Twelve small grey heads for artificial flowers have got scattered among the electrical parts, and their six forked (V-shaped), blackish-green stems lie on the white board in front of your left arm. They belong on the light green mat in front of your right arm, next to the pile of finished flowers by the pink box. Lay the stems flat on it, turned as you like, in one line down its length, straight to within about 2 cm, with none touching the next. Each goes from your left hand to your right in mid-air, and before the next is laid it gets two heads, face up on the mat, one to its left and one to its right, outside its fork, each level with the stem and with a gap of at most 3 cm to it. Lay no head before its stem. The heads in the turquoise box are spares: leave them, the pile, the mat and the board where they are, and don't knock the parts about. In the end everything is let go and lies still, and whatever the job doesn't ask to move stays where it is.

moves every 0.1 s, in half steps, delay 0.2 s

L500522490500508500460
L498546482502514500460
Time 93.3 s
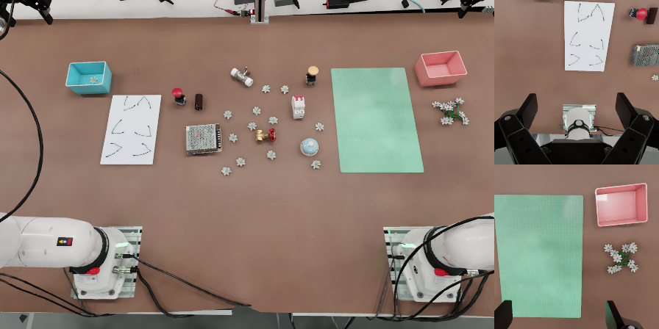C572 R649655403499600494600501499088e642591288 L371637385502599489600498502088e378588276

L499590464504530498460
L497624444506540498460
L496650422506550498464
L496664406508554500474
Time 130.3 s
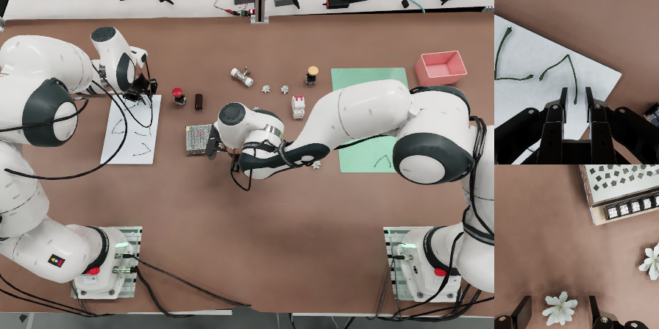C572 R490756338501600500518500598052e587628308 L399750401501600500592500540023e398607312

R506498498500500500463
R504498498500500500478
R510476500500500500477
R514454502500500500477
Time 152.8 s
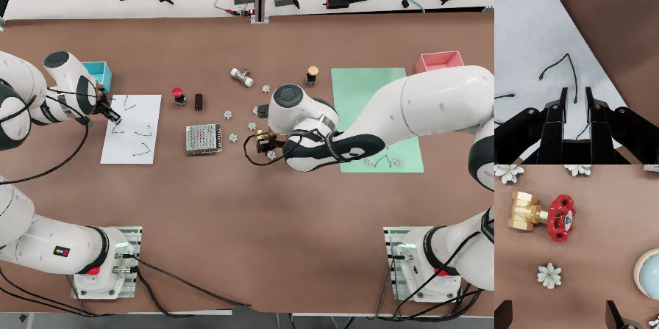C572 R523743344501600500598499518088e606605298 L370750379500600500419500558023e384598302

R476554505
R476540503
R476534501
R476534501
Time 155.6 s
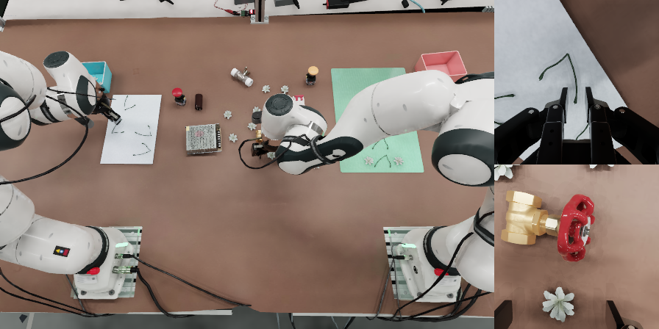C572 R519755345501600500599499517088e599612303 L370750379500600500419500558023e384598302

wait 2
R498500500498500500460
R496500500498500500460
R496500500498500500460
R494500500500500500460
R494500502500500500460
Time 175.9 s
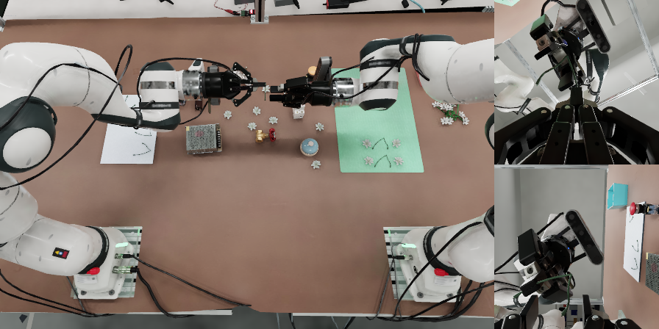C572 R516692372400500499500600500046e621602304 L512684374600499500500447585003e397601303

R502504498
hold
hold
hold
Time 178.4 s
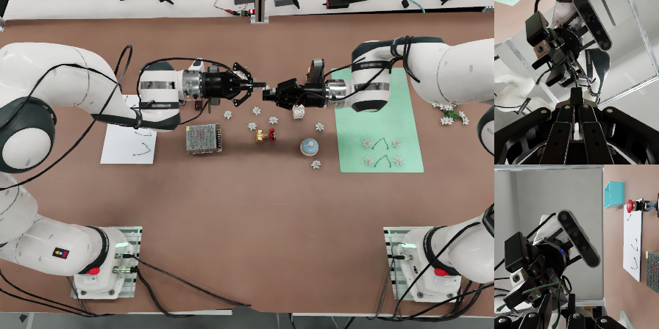C572 R511694372400501500501600496020e619604305 L512684373600499499500447585003e397601302

R504492498
R504494496
R504494496
R504494496
R506494496
R504494496
R502494496502500500480
R500494496502500500480
R500496496502500500480
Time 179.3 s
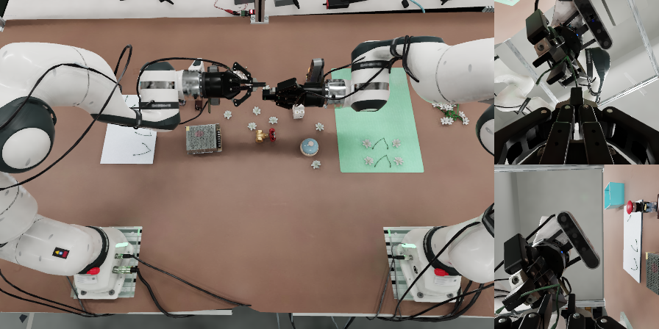C572 R511694372400500500500600496019e619604306 L512684374600499499500447585003e397601302

R502498496500500500495
R502500496
R502500496
R502500496
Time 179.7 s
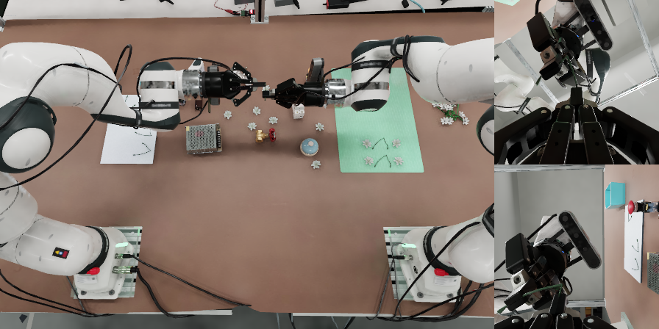C572 R511694372400500500500600496002e619604305 L512684374600499499500448585003e397601302

R502500496
R502500496
R502500496
R502500496
R502500496
R502500496
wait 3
L498502504
L496502504500500500520
L496502504500500500520
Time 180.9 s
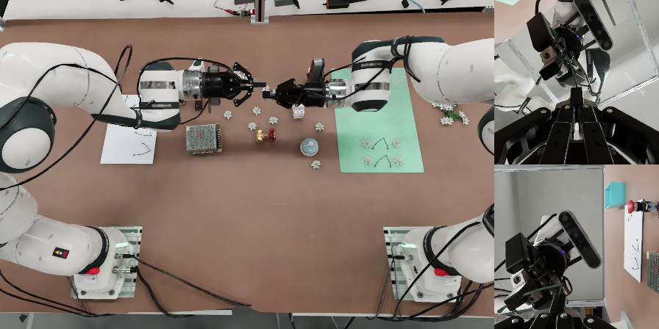C572 R511694372400500500500600496002e619603305 L512684373600499499500448585003e397601302

L472504505500500502520
L450506505502502504508
R524500503502498496498 L410520508504512516500
R548502503500498494498 L376532509505520524500
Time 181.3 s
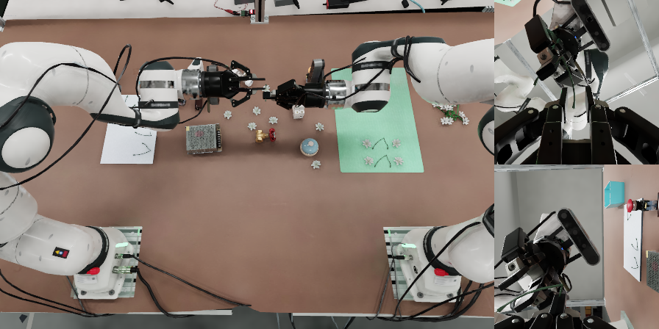C572 R511694371400500500500600496002e619603305 L510685374600500499501447585023e397601303

R596520504498490478498 L348542517507528536500
R636538501495480460498 L337548523511534544500
R664552503489472442498 L341552527513536548500
R674558508487470430498 L349554529513538550500
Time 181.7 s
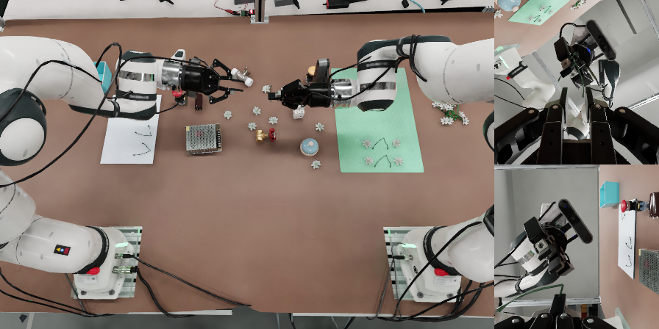C572 R518696371400506498506600496002e621602304 L492692378598516489519444581023e392600303

R672564508488468424498 L357558529513540550500
R666568509488466420498 L359564531511540550500
R664574515492468420498 L361570535513540548500
R664578523498470420498 L361576539515540548500
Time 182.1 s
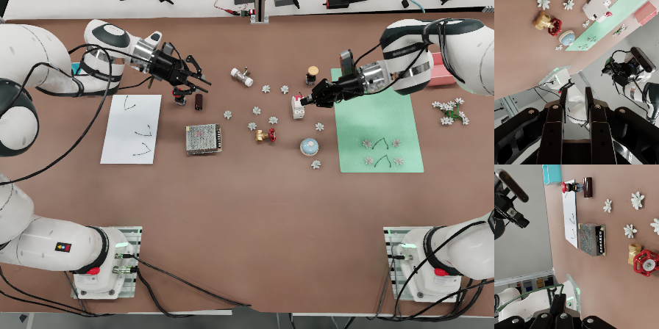C572 R544705370409537480539592494002e628598300 L465701382585545473550446568023e388600305

R667582528506474424498 L359578539517540546500
R669584528512476426498 L359576539521540544500
R671582526522480428498 L357576539527542541500
R673578526529482431498 L357576539531544537500
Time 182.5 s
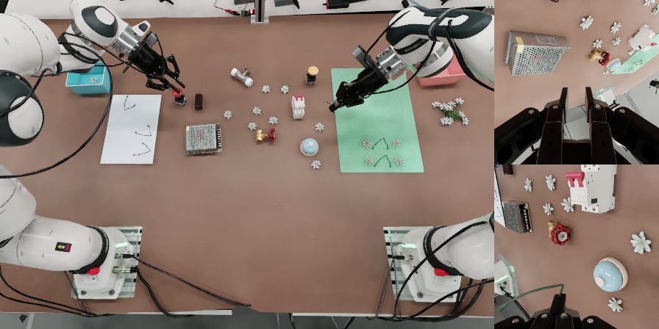C572 R569716370435568467571570502002e631597299 L440711389562570465575458551023e386603309

R674576520537484435498 L357578539537544535500
R674572512543484437498 L357578537539544533500
R670576506543484441498 L357578535541544533500
R664580503543484443498 L355580527541546533500
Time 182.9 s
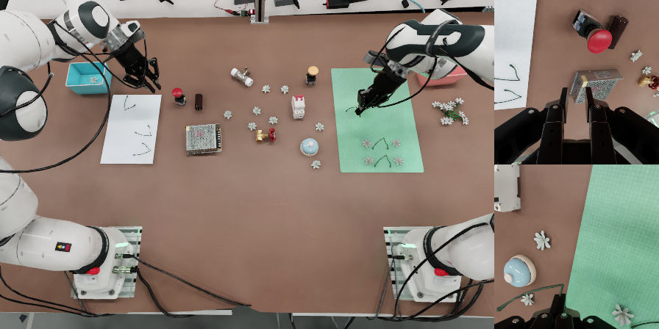C572 R595729374465590474590540518002e632596297 L415722396538587469591469527023e385605311

R634584503537486455498 L360584521539544533500
R606586504531488463498 L362588515539544533500
R566576507519492476498 L386586508531538529500
R540568513510494482498 L408584502526532523500
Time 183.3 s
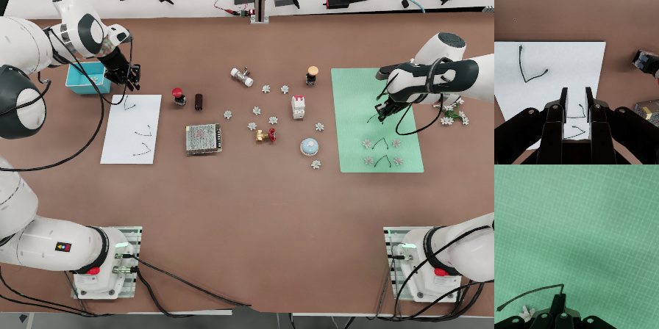C572 R619742374492599493595510530002e633594294 L391733404516598485599484501023e384605312

R520556522506496488498 L442574497516524516500
R513548526504496490498 L464568493510516510500
R507536526502496492498 L484554492504510506500
R503524526502496494498 L494544490500508504500
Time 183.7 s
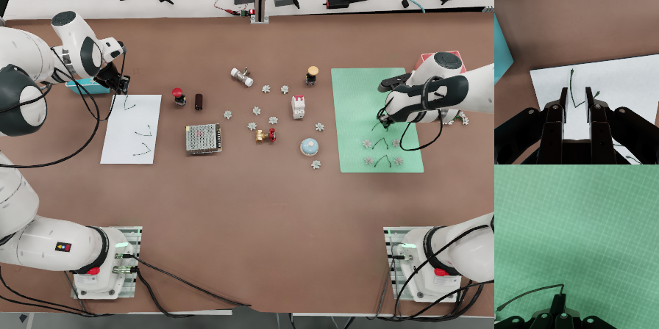C572 R625750372498600498595503532002e632596297 L376743407503600498599497485023e384606313

R501516526502496494498 L498528488498506502500
R499512528502496496498 L502518488
R499510528502496496498 L502512490
R499510528502496496498 L502510490
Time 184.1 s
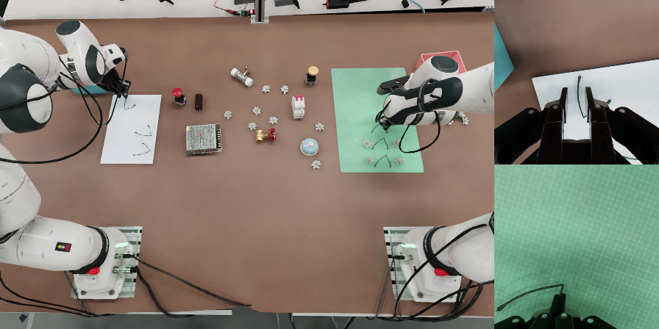C572 R625752371499600498595502532002e631597299 L374749407501600500598499483023e384608316

R499510526502496496498 L502510490
R502512520 L502510490
R504510512 L502510490
R506506504 L502508490
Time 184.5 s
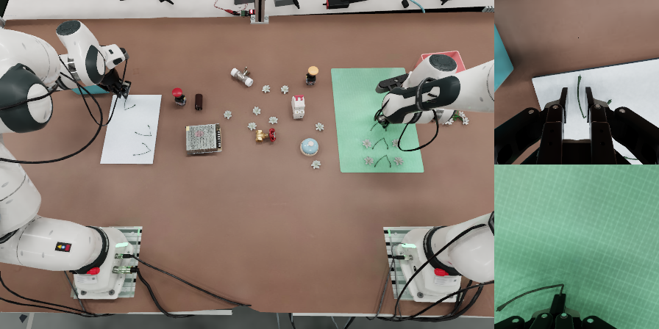C572 R625753374499600499595501533002e630598300 L374749407501600500598499482023e384608316

R506500500 L504504492
R504494498 L504502496
R504492498
R502492498
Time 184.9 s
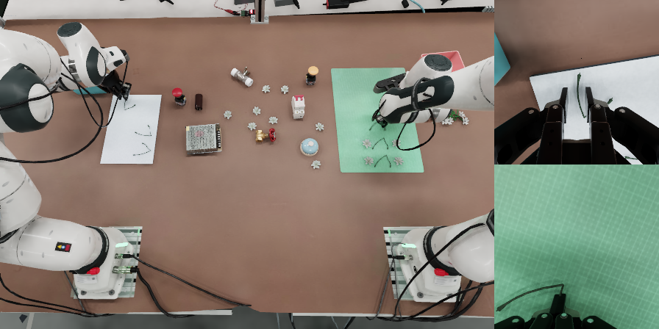C572 R625755375501600499594499534002e629599302 L374750406501600499598499481023e384609316

R500492496
R498492496
R498492496
R498492496
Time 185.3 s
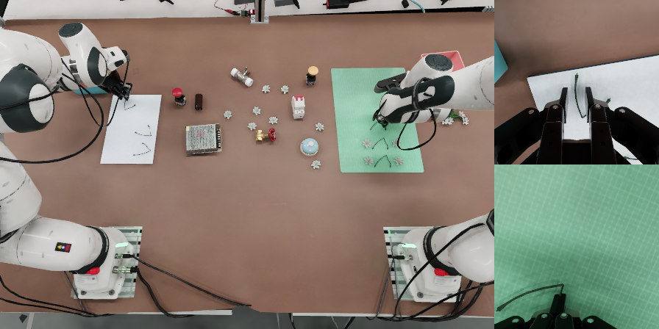C572 R626755375501600499594499534002e629599302 L375750406501600499598499481023e384609316

R498492496
R498494496
R498496494
R498498492
R500500492
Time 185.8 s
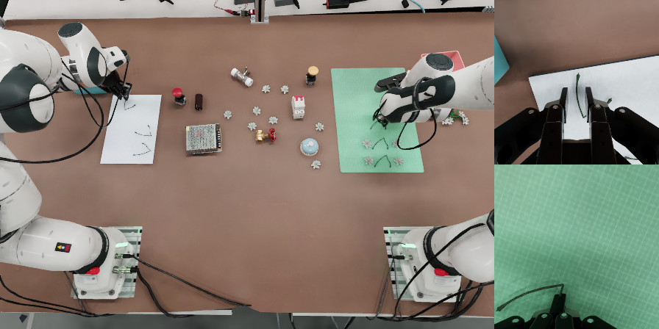C572 R625754376501600500594499534002e629599302 L374750406501600499598499481023e384609316

R500500492
R500500492
R500500496
hold
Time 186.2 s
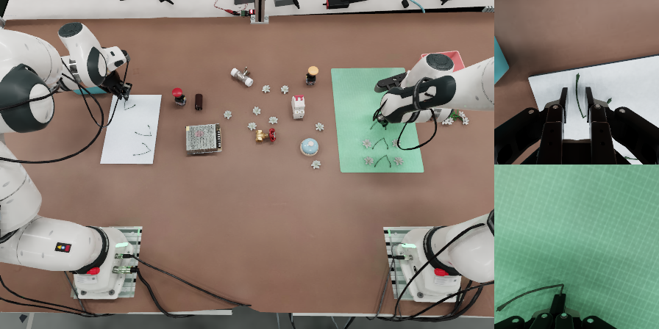C572 R625754375501600500594499534002e629599302 L375750406501600499598499481023e384609316

hold
hold
R500498500498500500540
R500498500500500500540
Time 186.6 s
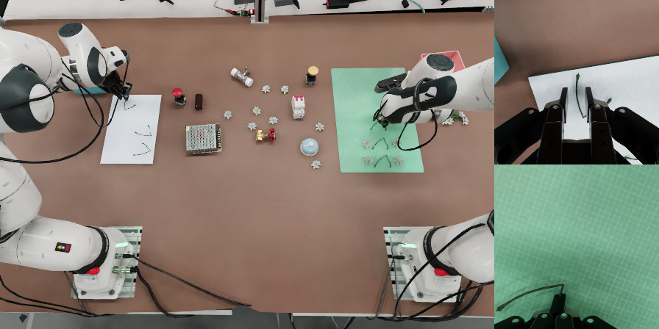C572 R625754375501600500594499534002e629598301 L375750406501600499598499481023e384609316

R488480502500500500540
R476466501500502500540
R434456501500506500540
R394452500500508500540
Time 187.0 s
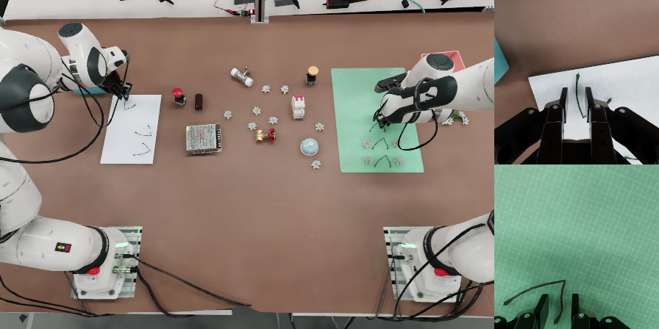C572 R625753375501600499594499533032e629598300 L375750406501600499598499481023e384609316

R358462499500510500537
R338476503500512500525
R330492504500512500513
R328504508500514500500
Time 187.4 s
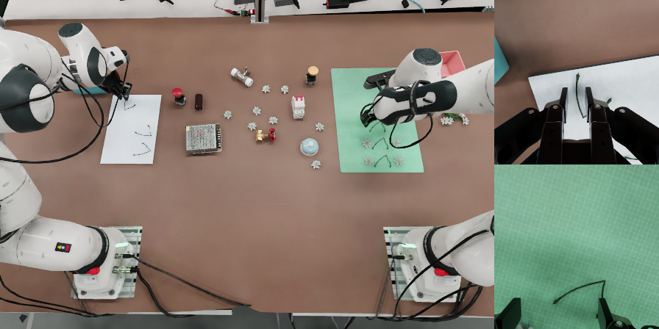C572 R610746373501600499596499529081e628596295 L375750406501600499598499481023e384609316

R334520513500514500500
R338534517498512498500
R362552521498510496500
R381564524498510496500
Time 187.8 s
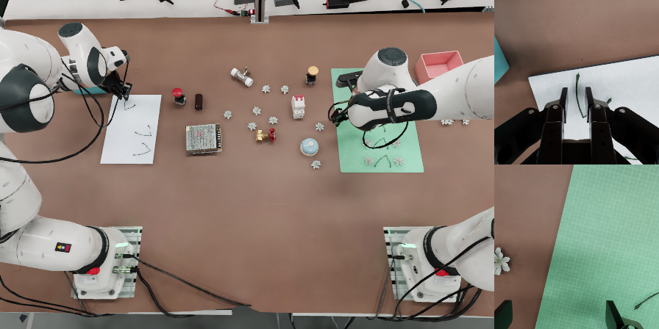C572 R585742371499600500598501522088e622596293 L375750406501600499598499481023e384609316

R417572524498506498500
R444574523
R468566521
R478558522
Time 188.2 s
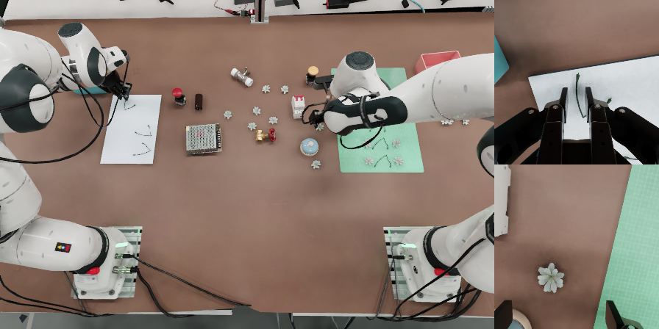C572 R569746371501600500598499518088e614600297 L375750406501600499598499481023e384609316

R480546518
R480536516
R478530516
R478528516
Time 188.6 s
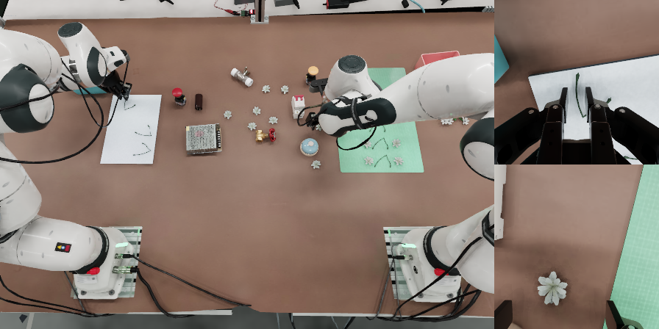C572 R568751372502600499598498518088e610603299 L375750406501600499598499481023e384609316

R478528516
R482528512
R490524510
R496516508
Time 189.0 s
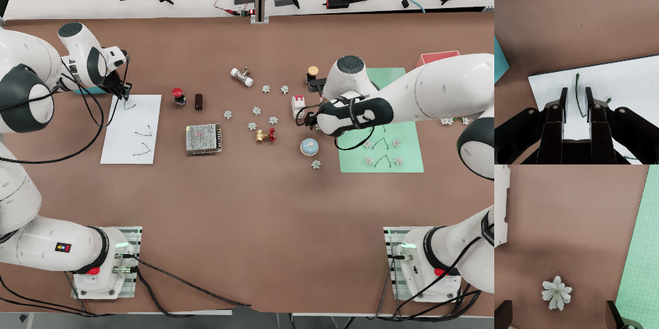C572 R566752373501600499598499517088e610604300 L375750406501600499598499481023e384609316

R500504504
R502496500
R502490498
R502490496
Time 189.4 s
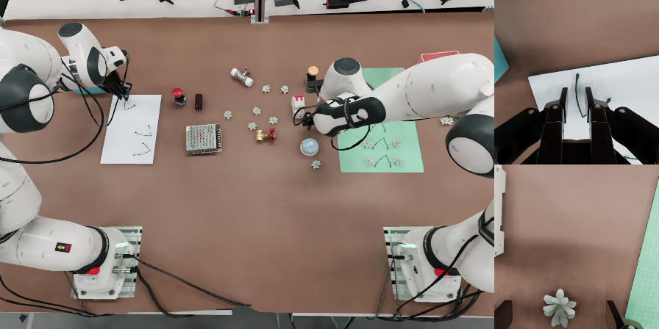C572 R565756374501600499599499516088e608607303 L375750406501600499598499481023e384609316

R502490494
R502492494
R502492494
R502492494
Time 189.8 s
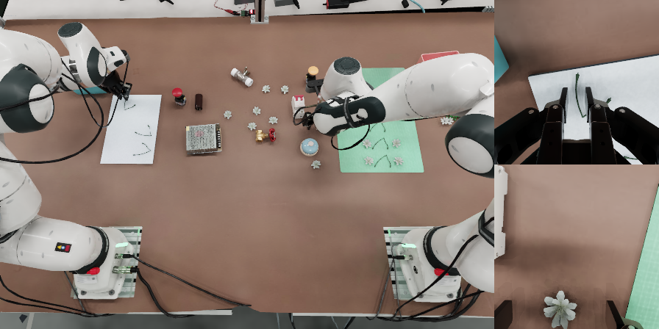C572 R565756374501600499599499517088e608607303 L375750406501600499598499481023e384609316

R502492494
R504494492
R504496492
R506500490
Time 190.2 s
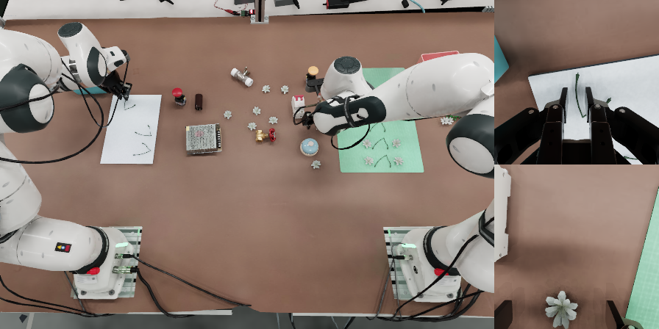C572 R565755375500600500598500517088e608607303 L375750406501600499598499481023e384609316

R504500492
R504500494
hold
hold
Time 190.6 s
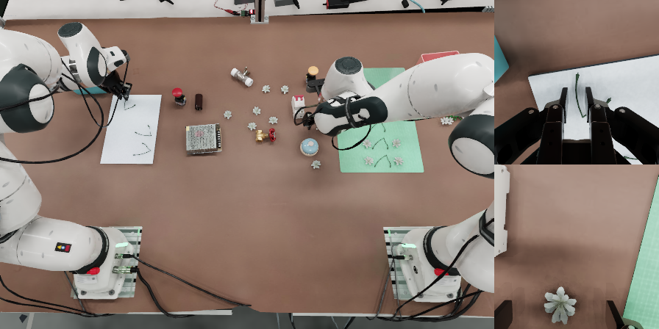C572 R565755374500600499599500517088e608606302 L375750406501600499598499481023e384609316

hold
hold
R498502502500502498460
R496502504500502498460
R496502504500502498460
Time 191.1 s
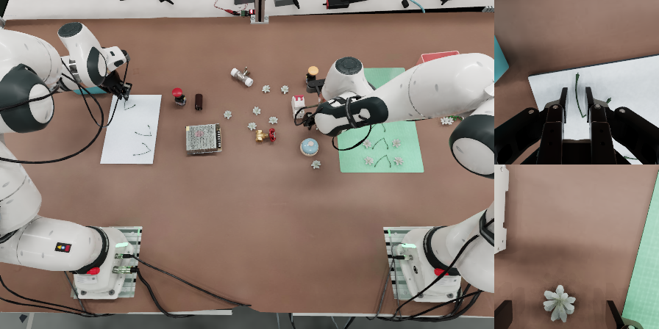C572 R565755374500600499599500517088e608606302 L375750406501600499598499481023e384609316

R496502504500502498460
R496502504500502500460
R496502506500502500460
R496502506500502500463
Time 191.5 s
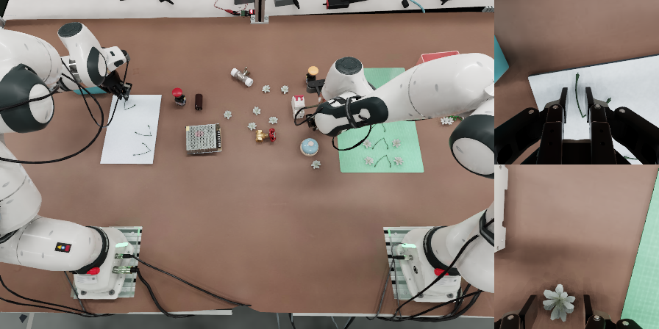C572 R566755373501600499599500517042e608606302 L375750406501600499598499481023e384609316

R496502506500502500476
R508482504500506500476
R520464504500512500476
R570452503500532498490
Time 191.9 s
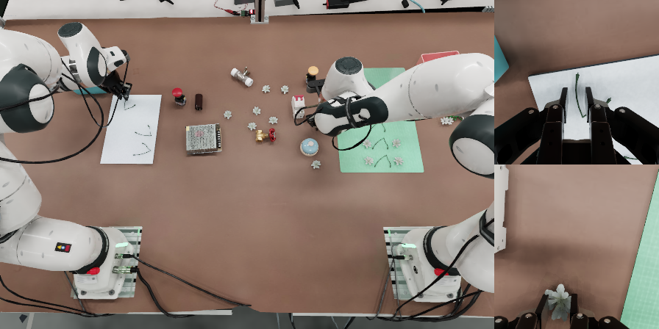C572 R565755374500600499599500517024e609606302 L375750406501600499598499481023e384609316

R614444500500550498490
R658452493502568500490
R682464484502576500490
R691478478502580502490
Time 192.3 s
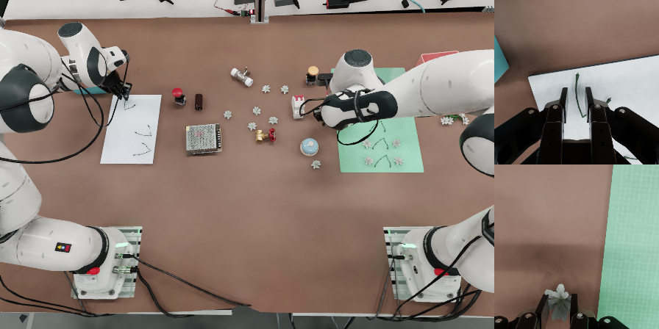C572 R574749376501600499600499501024e613603300 L375750406501600499598499481023e384609316

R690488480502582502490
R684498484504582502490
R680502488504582502490
R658510489506574502490
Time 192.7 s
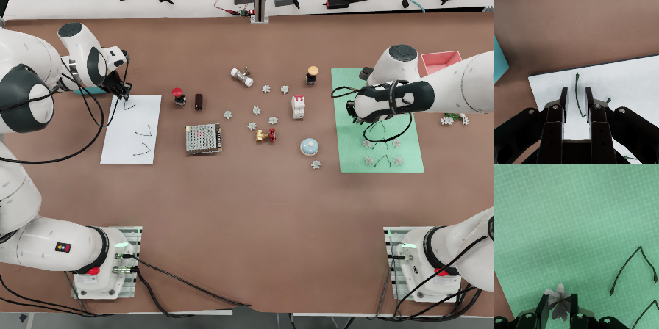C572 R603746375501600497593498462024e622597296 L375750406501600499598499481023e384609316

R638514491506566502490
R600520494506548500490
R568526495504536500490
R538528499504522498490
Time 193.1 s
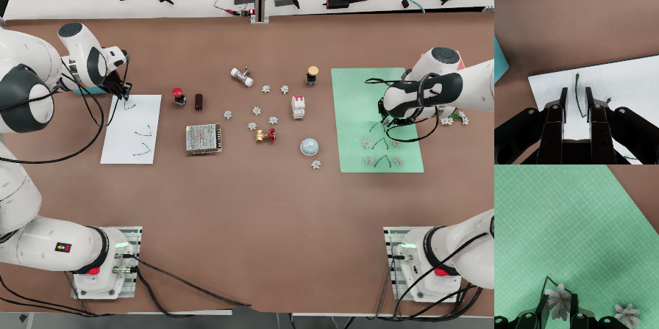C572 R627748374500600497573498431024e629596296 L375750406501600499598499481023e384609316

R522532502504512498490
R514534506504506496490
R512534506504504496490
R512528506504502496490
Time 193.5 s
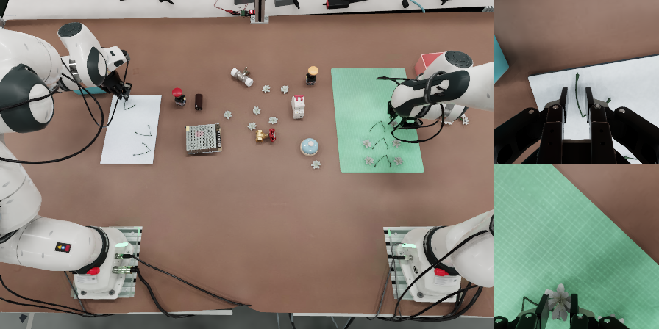C572 R633750373498600497564499424024e630596298 L375750406501600499598499481023e384609316

R514522508
R514516508
R514512510
R514512510
